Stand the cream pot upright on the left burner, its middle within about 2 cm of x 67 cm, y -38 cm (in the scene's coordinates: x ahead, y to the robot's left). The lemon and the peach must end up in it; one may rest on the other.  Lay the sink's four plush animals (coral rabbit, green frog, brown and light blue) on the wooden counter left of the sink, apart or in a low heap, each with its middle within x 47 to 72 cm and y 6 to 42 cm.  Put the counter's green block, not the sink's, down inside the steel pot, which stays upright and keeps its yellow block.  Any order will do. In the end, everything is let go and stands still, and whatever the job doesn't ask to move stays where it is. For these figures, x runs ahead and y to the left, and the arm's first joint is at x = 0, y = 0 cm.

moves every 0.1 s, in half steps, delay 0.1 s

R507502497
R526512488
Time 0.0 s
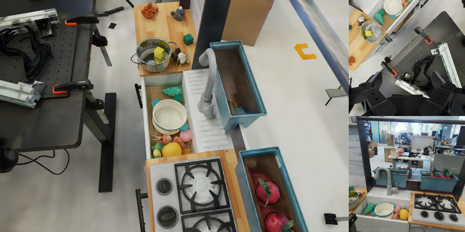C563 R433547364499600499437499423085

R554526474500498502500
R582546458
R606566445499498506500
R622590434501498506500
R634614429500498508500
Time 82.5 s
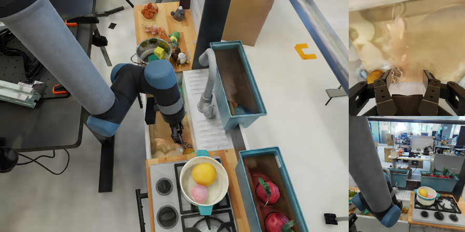C563 R509681322522596480502520598054

R503474486
R506480483
R506482485
R506484485
R506484483
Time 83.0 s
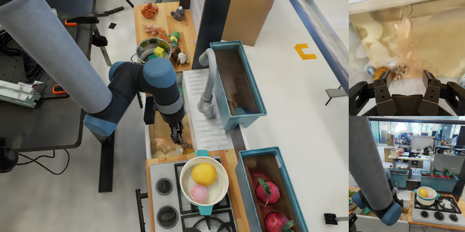C563 R509679320522596480502520598054

R506484483
R508484483
R508484485
R507486487
R507486489
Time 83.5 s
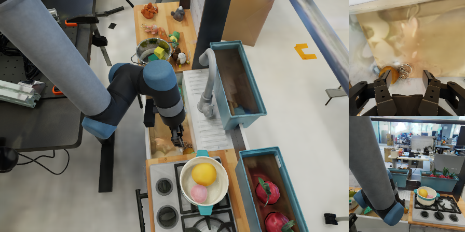C563 R509678318522596480502520598054

R507486489
R507486489
R507486489
R507486489
R507486489
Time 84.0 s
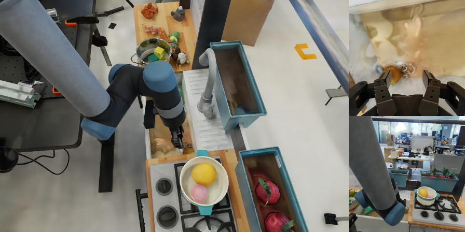C563 R509677316522596480502520598054

R507486489
R506486491
R506486491
R506488491
R507488489
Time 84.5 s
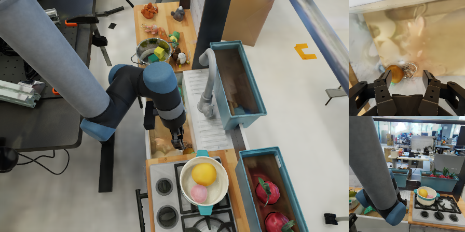C563 R509677315522596480502520598054

R507488489
R506488491
R506488491
R506488493
R506488493
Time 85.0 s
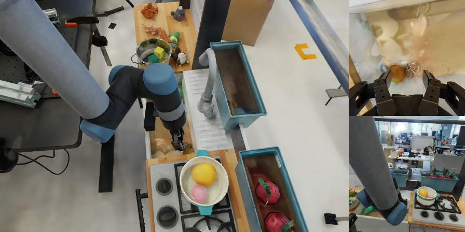C563 R510676314522596480502520598054

R505488495
R505488495
R503492497
R500496498
hold
